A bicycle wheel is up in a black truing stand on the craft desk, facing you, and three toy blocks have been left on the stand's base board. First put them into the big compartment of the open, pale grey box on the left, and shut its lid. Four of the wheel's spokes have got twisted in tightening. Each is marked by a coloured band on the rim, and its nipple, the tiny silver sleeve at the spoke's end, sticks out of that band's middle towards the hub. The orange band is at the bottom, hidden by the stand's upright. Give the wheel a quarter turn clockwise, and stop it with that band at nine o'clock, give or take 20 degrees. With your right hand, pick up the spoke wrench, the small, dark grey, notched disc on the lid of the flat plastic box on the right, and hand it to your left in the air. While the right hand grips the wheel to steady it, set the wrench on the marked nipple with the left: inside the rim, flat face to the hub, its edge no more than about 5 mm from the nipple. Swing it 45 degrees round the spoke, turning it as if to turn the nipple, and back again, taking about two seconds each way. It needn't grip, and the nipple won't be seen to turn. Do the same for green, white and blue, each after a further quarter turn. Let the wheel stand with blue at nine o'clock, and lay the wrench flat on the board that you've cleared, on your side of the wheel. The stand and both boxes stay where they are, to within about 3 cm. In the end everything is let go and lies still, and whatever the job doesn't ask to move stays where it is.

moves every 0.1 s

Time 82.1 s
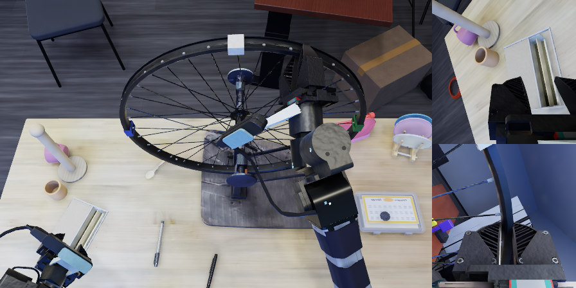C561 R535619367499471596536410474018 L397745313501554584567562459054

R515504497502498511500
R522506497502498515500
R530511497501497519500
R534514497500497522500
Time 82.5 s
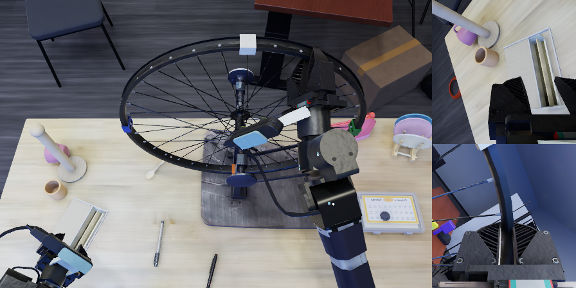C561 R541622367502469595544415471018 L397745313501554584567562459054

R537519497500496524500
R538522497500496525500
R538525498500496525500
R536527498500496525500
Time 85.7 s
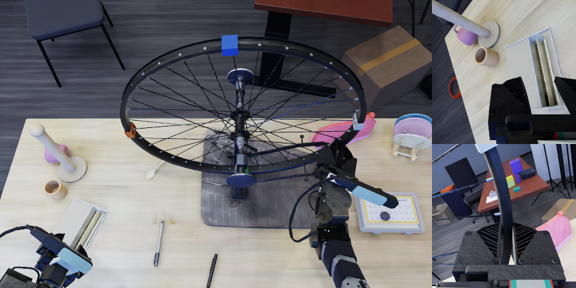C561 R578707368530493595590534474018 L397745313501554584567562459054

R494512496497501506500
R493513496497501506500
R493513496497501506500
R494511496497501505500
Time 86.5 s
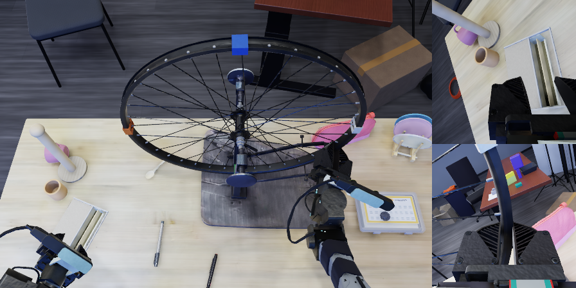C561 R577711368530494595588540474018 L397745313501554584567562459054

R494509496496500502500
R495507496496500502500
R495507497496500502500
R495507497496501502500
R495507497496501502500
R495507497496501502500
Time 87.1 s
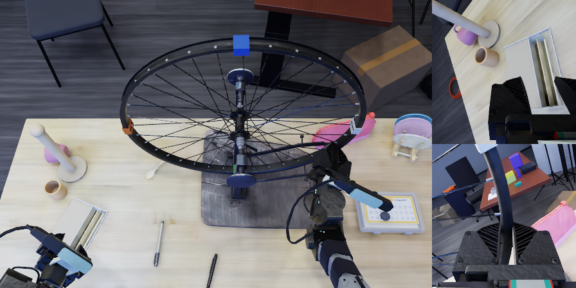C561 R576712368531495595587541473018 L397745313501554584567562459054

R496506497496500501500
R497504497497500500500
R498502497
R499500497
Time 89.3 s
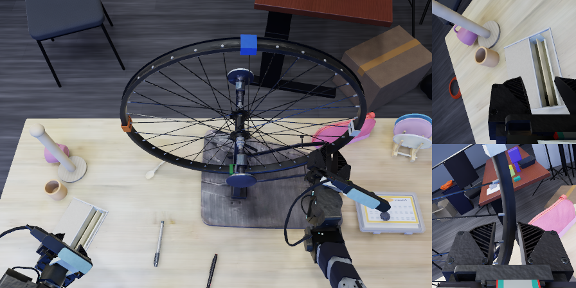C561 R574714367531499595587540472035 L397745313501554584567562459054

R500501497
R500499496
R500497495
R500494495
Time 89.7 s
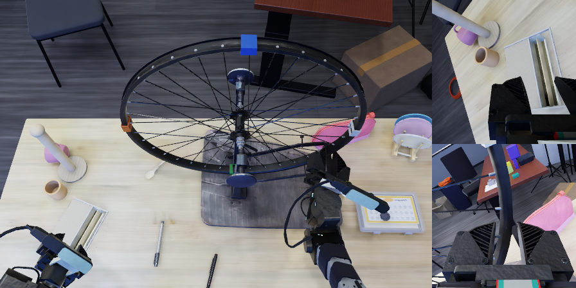C561 R574716366531501595587540472035 L397745313501554584567562459054

R500492494
R500490493
R499491492
R499492490
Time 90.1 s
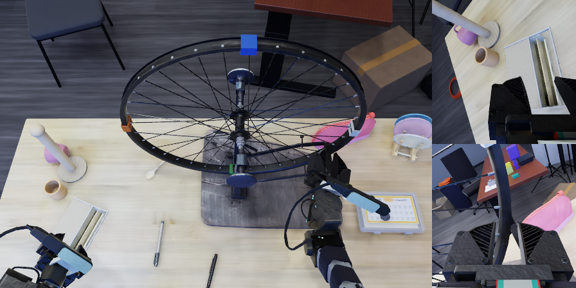C561 R574716364531500595587540472035 L397745313501554584567562459054

R497494486502501501500
R496494483
R491503480498500501511
R489514478493499500511
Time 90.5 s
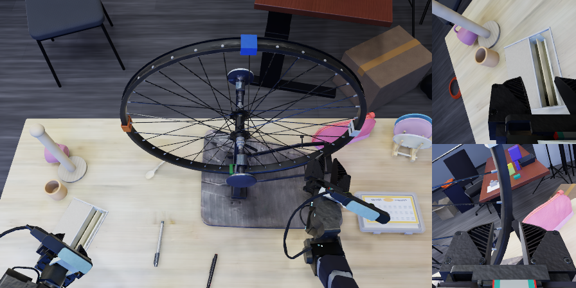C561 R573715360530499595587540473040 L397745313501554584567562459054

R500522477485498502506
R514525478478498503500
R525523478475499505500
R530522480473499506500
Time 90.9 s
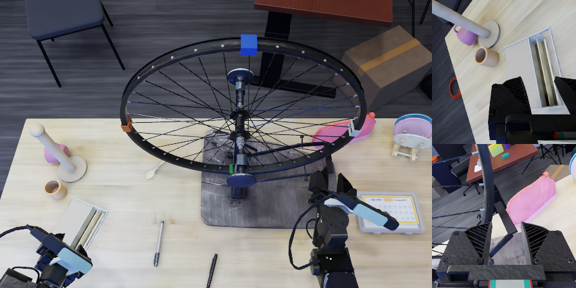C561 R575720352530514594587535467045 L397745313501554584567562459054

R527518484473498508500
R524516485474497509500
R523519485474497509500
R522521484474497509500
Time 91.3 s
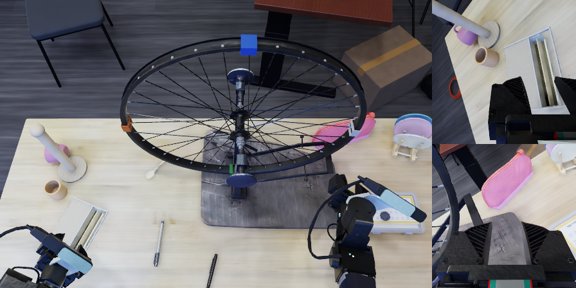C561 R588724346531540586584531455045 L397745313501554584567562459054

R521525486473496509500
R521529487472496509500
R522531487471496509500
R522529486472496509500
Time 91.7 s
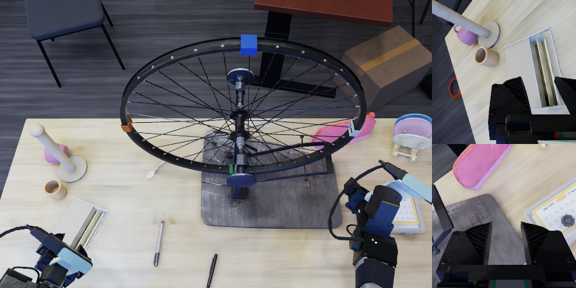C561 R597730343528561574581526448045 L397745313501554584567562459054

R523527485473496509500
R524527483473496510500
R524527481473496510500
R523527481473497511500
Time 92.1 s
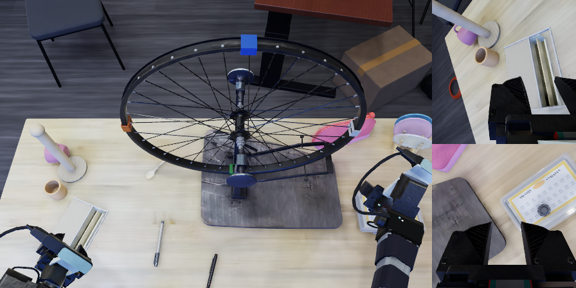C561 R609738339522581554580516442045 L397745313501554584567562459054

R521527480472497511500
R520527480472497512500
R518527479472497512500
R516527478472498512500
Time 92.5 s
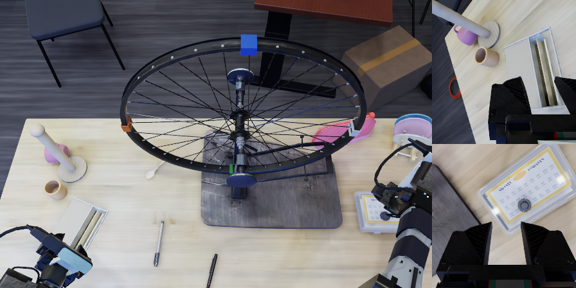C561 R617745336514593533580509441045 L397745313501554584567562459054

R508521479478499510500
R505520481479500509500
R505519481479500508500
R509519486480501507500
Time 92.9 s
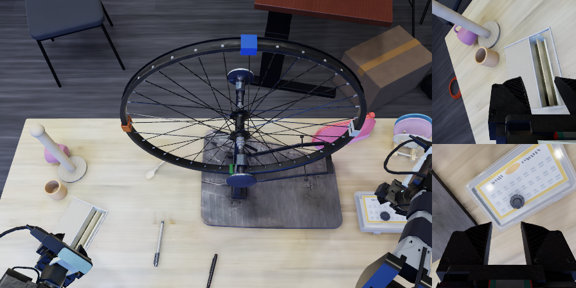C561 R620749336507598519581506441045 L397745313501554584567562459054

R508519487482501507500
R504516486485501506500
R503512488488501505500
R503510490489502504500
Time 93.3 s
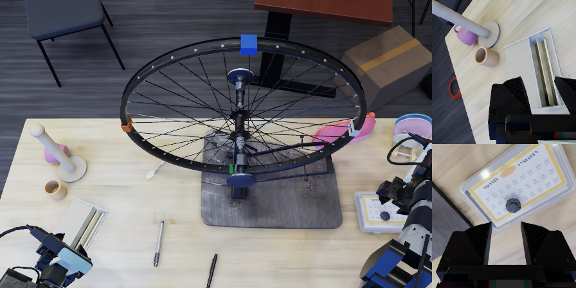C561 R622753336503599511581504442046 L397745313501554584567562459054

R504511492490502503500
R504513492490502503500
R501513491490502504500
R500510490491502503500
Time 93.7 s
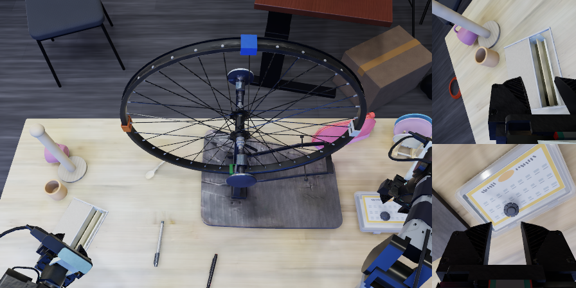C561 R624754338503600508581502441046 L397745313501554584567562459054

R499508490492502503500
R499507488493502503500
R499506489493502503500
R499507490493502503500
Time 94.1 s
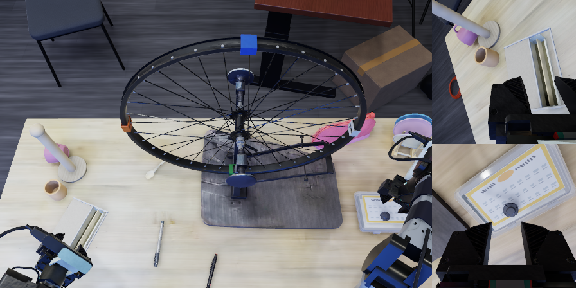C561 R624754337503600507581502441046 L397745313501554584567562459054

R499507490493502503500
R498507490494502503500
R498505491495501502500
R499501494
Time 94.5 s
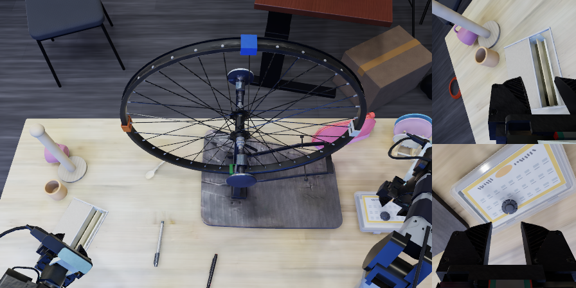C561 R623756335500600502581501441046 L397745313501554584567562459054

R501500497
hold
hold
hold
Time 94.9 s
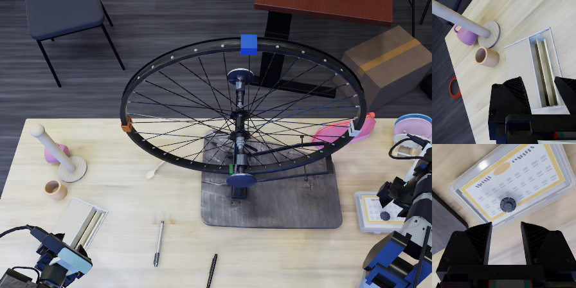C561 R623756335500600501581500441046 L397745313501554584567562459054

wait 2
R503508504502501499500
R506516506503501498500
R506524505503501499500
R505529502
R505524503
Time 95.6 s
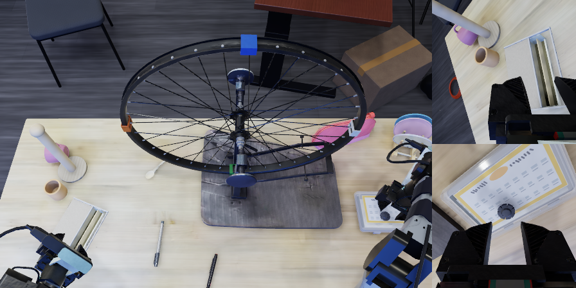C561 R624763334499600500580500440046 L397745313501554584567562459054

R504519504503500499500
R503513506503500498500
R502512506503500498500
R500514503
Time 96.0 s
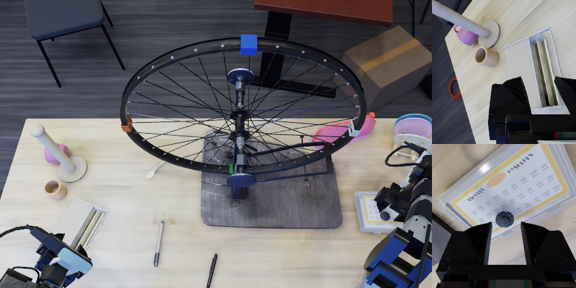C561 R625766334500600501579500439046 L397745313501554584567562459054

R498515501501500500500
R498511501
R500507502
R499506502
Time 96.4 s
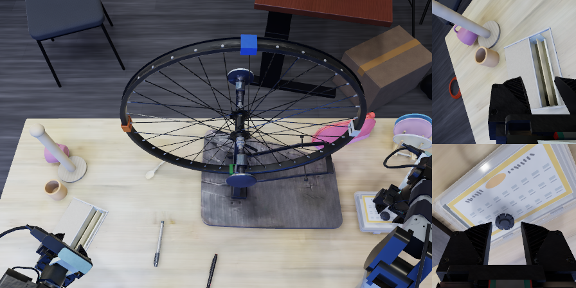C561 R625768334500600500579500439046 L397745313501554584567562459054

R499506502
R499506501
R499506501
R499504501501499500495
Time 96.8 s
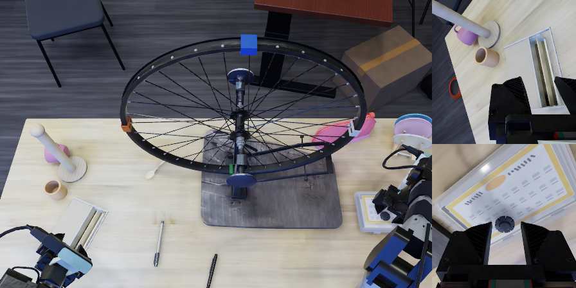C561 R625770334500600500579500439045 L397745313501554584567562459054

R499501502501499500495
R499500501501499500492
R499500501501499500492
R499500501501499500492
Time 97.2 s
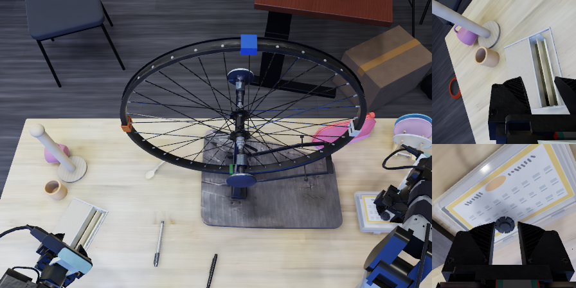C561 R625770334500600501579500439035 L397745313501554584567562459054

R499500500501500500492
R498500500500500500492
R498500500500500500492
R498500500500500501492
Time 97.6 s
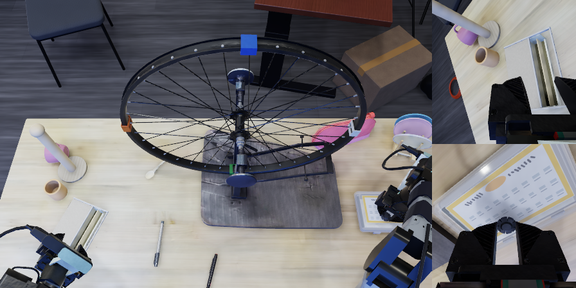C561 R625770334500600501579500439029 L397745313501554584567562459054

R498500500500499501495
R499500500500499501495
R495488496498500502506
R492477491496500503500
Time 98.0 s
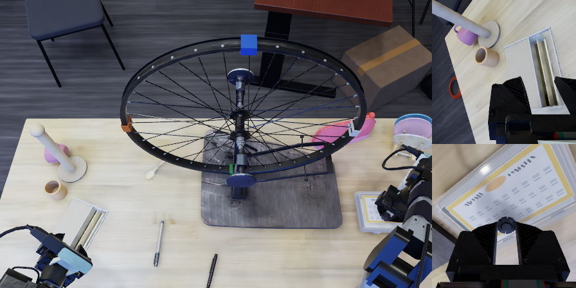C561 R625770334500600501579500439029 L397745313501554584567562459054

R497463496498500501500
R502452503501500499500
R503461504
R499477499
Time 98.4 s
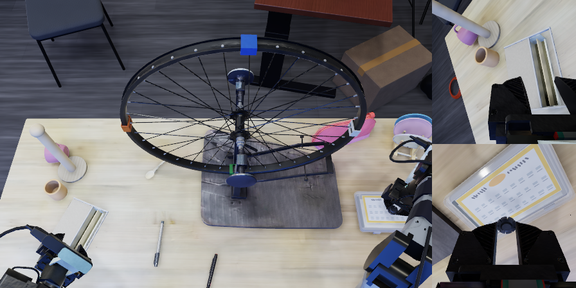C561 R626759336502600504579500439029 L397745313501554584567562459054

R495491493497500503500
R495493494497500502500
R497493497
R498493499
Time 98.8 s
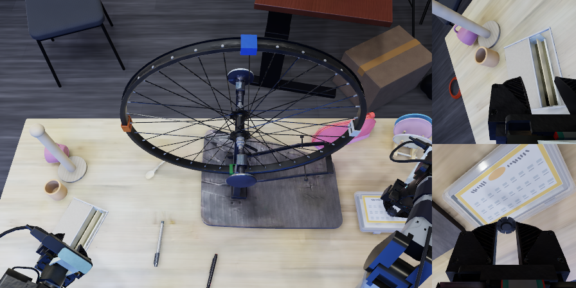C561 R625758334501600502579500439029 L397745313501554584567562459054

R500494500
R500496500
hold
R499503499
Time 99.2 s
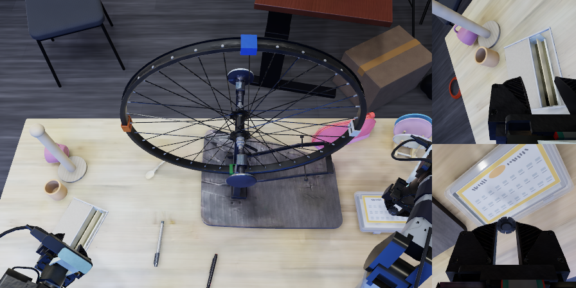C561 R625757334501600502579500439029 L397745313501554584567562459054

R500503500
hold
hold
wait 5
R496488503509496500500 L512499501496498493500
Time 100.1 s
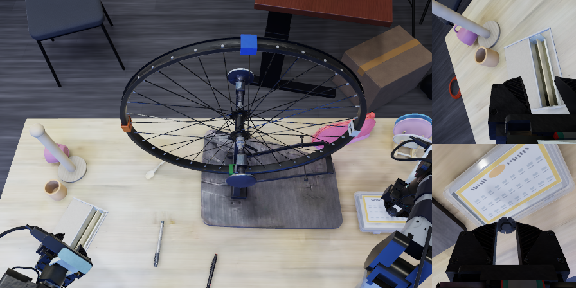C561 R625757334500600501579500439029 L397745313501554584567562459054

R491478505516493501500 L524497502493495486500
R479469502521490501500 L536494502490493480500
R471458501525490500500 L544491502488492476500
R465456502526490499500 L545492499486490473500
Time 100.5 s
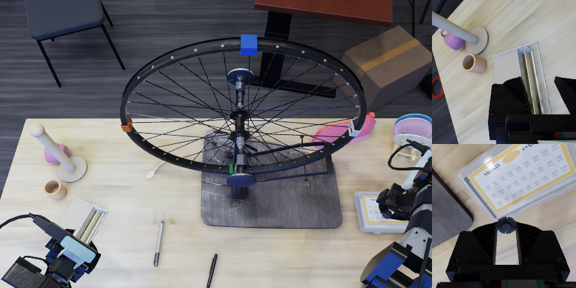C561 R618753331497599512583510444029 L406742315507559580575550456054

R462461505526490499500 L546495497484488471500
R459470507523490499500 L547496495483487471500
R457477508522490500500 L547496495483487471500
R453478511521490500500 L546495494483487472500
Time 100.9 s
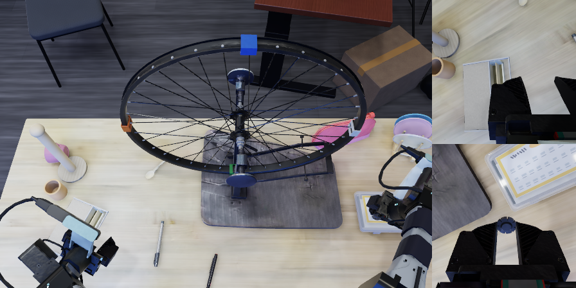C561 R606746329495596528586518452029 L420739316518567572586525456054

R452477511521490500500 L545494494482487472500
R453477511522491500500 L545493494482487473500
R453478510522492501500 L544492494482487473500
R453479509521492502500 L544492494481487473500
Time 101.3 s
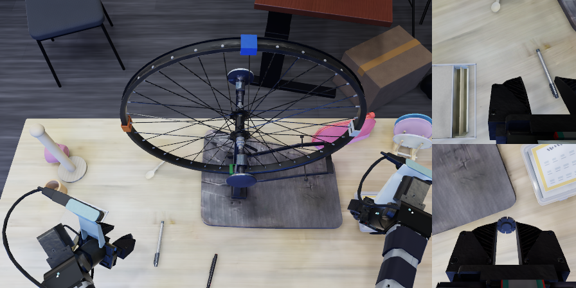C561 R592742328492591540589524462029 L434735317531571564591497459054

R453478510521492502500 L544492494481487474500
R453479510522492502500 L544492495480487474500
R452479509522493503500 L543492495480487474500
R452478508522493503500 L542491495479487475500
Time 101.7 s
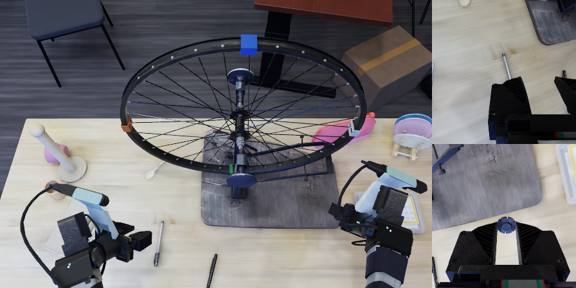C561 R578740327487586550591530472029 L448732317543572555590470468054

R453477509522493503500 L542489496480487475500
R453476509523492504500 L544487497480488475500
R454477508523492504500 L544485497480489475500
R454476508524492505500 L545484499481489475500
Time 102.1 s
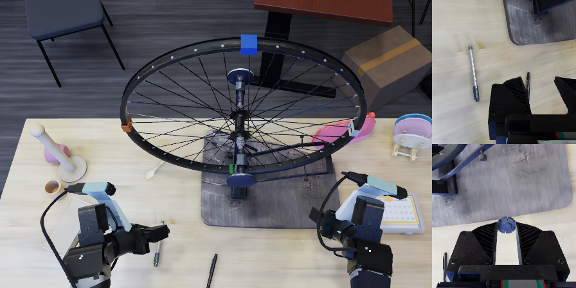C561 R565737327482579559592534482029 L459729316552571547585450481054

R454474507524492505500 L545482500481490475500
R454472507525492505500 L545481502482490475500
R455471507525492505500 L544478506483490475500
R457471507525493505500 L544478508484491475500
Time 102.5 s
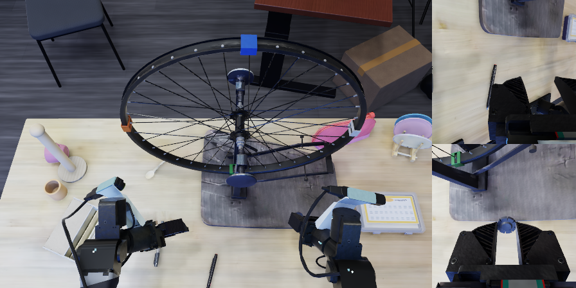C561 R548734325470567568591541499029 L474726315566566536571429501054

R459470507526494505500 L543477509485491476500
R460469507526495505500 L543478510485492476500
R460467506527495506500 L543480509485492476500
R461464506528495507500 L542485510483492476500
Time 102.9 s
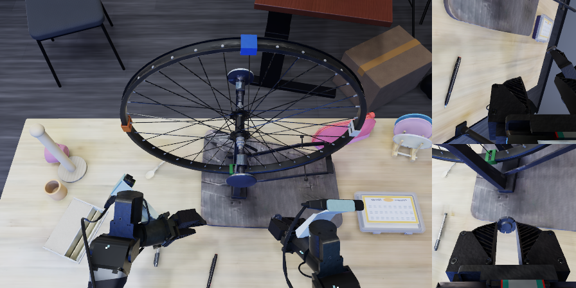C561 R533732323461556573589542515029 L486721316576557531554418517054

R462463506528496507500 L540491509482493476500
R475465508524499507500 L528495508486495482500
R478464507523499507500 L525496508488495484500
R481466506521499508500 L523495507490496485500
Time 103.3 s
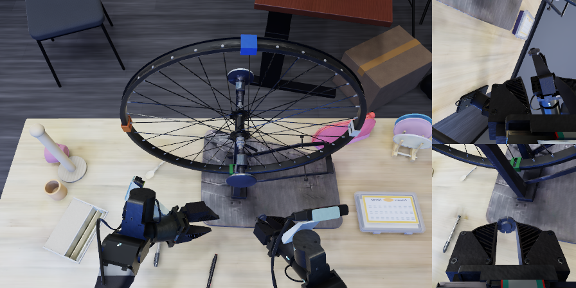C561 R524730323456547576587542525029 L494721318582549529540414532054

R478468502521498508500 L524498505491497486500
R481469501519498508500 L519499505492498488500
R486472501517499507500 L516499505494499490500
R489473502515499507500 L514499504496499492500
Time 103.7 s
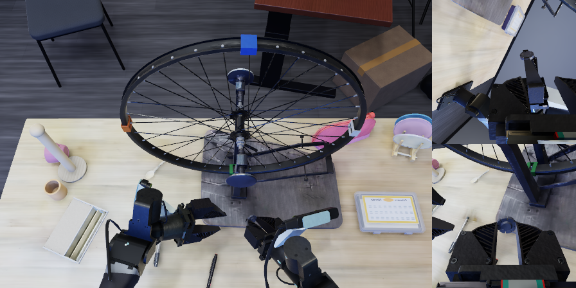C561 R517729322451540577585541533029 L499721319587542527529414541054

R490475501513499507500 L513500502496500493500
R491478500512499506500 L511502501496500494500
R491480500511499506500 L510502502497500495500
R491483499511499506500 L510503501497500495500
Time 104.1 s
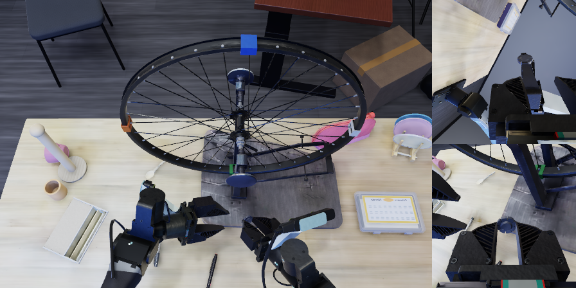C561 R514728321448538577584541536029 L501721320588539526525414545054

R491483499511499506500 L510503500497500495500
R492483500510499505500 L509503500497501496500
R495481502510500506500 L507503500498501497500
R497480503510501506500 L506502499
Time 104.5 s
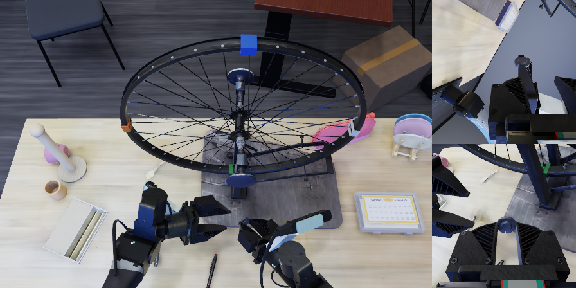C561 R513729320447537576583540538029 L502722321589538526523415548054

R498481503509501506500 L505501498
R498482503509501505500 L505501498
R498483503509501505500 L505501498
R498483503508501505500 L504501498
